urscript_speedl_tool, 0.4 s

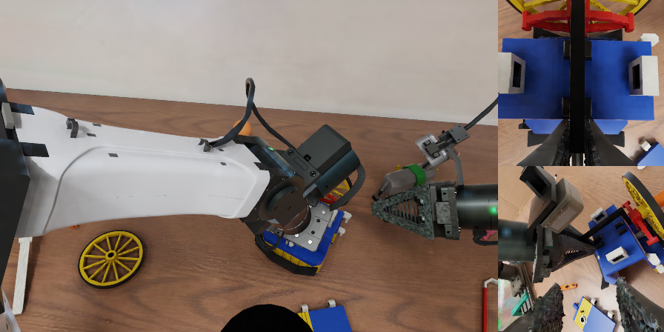R 204 372 286, -82 47 32, 56 57 60, 39. L 93 457 315, 27 87 42, 86 -2 -52, 8. Camera 567, 2 71 70, 100 -3 0

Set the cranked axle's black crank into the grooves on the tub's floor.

speedl(in_tool([0.000, 0.000, 0.000, 0.00, 0.00, 0.00]), a=5) # right
rq_move(147) # right
speedl(in_tool([-0.006, -0.003, 0.003, 0.00, -0.04, 0.02]), a=5) # left
rq_move(255) # left
